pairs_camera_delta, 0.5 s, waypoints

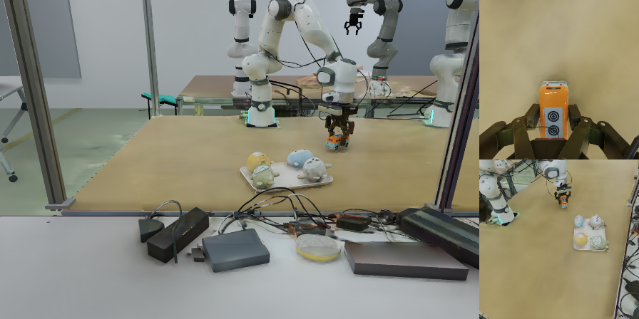R 448 -81 1620, -2 93 37, -60 -31 74, 49. Camera 550, 0 -93 -36

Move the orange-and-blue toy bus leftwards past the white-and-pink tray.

position x=+5 y=+12 z=+6 rotation rx=+0.2 ry=+1.0 rz=-0.8 grip=-40
